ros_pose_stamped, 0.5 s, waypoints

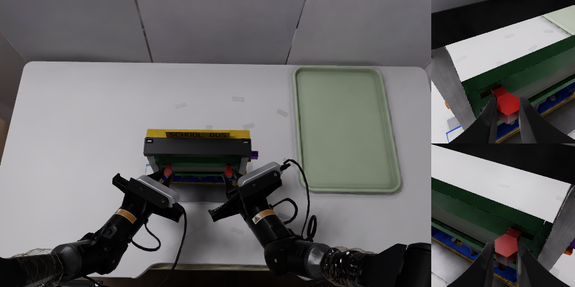R 267 -34 151, 79 43 -44, 49 -87 1, 17. L 264 107 150, 79 -44 -44, -48 -87 0, 17. Camera 32 2 929, 37 0 -93, 2 -100 1
right_pose: {position: {x: 0.2673, y: -0.0344, z: 0.1512}, orientation: {x: -0.821, y: -0.215, z: -0.512, w: 0.130}}
right_gripper: {position: 0.0170}
left_pose: {position: {x: 0.2640, y: 0.1071, z: 0.1503}, orientation: {x: 0.820, y: -0.213, z: 0.515, w: 0.132}}
left_gripper: {position: 0.0166}

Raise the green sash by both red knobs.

right_pose: {position: {x: 0.2622, y: -0.0313, z: 0.1844}, orientation: {x: -0.820, y: -0.222, z: -0.511, w: 0.133}}
right_gripper: {position: 0.0000}
left_pose: {position: {x: 0.2614, y: 0.1040, z: 0.1822}, orientation: {x: 0.819, y: -0.223, z: 0.512, w: 0.135}}
left_gripper: {position: 0.0000}
